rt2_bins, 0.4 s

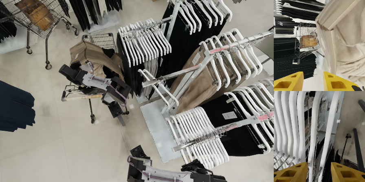R 217 -338 1276, 29 11 -95, -96 5 -29, 28. L -78 522 1249, 23 85 -48, 5 -50 -86, 23. Camera 11 -132 2122, 17 32 -93, 88 -48 0

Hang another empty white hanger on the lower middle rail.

0 128 118 112 140 140 117 179 128 128 128 128 128 128 191
